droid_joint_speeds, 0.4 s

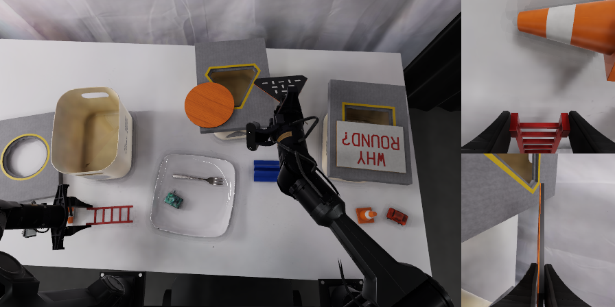R joints 28 99 -75 -68 33 -10, 460 -110 249, 89 -1 -46, 46 5 89, 5. L joints 49 101 -48 -24 64 -28, 190 415 52, 8 -44 -89, 99 10 4, 48. Camera 148 3 859, 29 2 -96, 4 -100 -1

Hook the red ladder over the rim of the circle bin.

[0.00, 0.00, 0.00, 0.00, 0.00, 0.00, 1.00, -0.10, -0.52, 0.13, 0.23, -0.19, 0.10, 0.97]
